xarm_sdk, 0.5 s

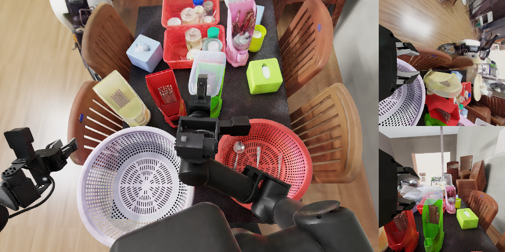R 437 -160 391, 87 -39 -30, -26 13 -96, 50. L 452 323 301, 68 -18 -71, -26 -97 0, 47. Camera 131 -68 937, 34 -2 -94, -32 -94 -10
right.set_servo_cartesian([436.9, -159.7, 391.3, -107.2, 0.9, -114.2])
right.set_gripper_position(402)
left.set_servo_cartesian([451.7, 323.2, 300.7, 179.7, -45.1, -14.6])
left.set_gripper_position(377)

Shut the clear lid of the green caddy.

right.set_servo_cartesian([415.7, -144.0, 268.9, -104.4, 0.3, -113.3])
right.set_gripper_position(617)
left.set_servo_cartesian([451.8, 323.5, 300.7, 179.7, -45.2, -14.6])
left.set_gripper_position(370)
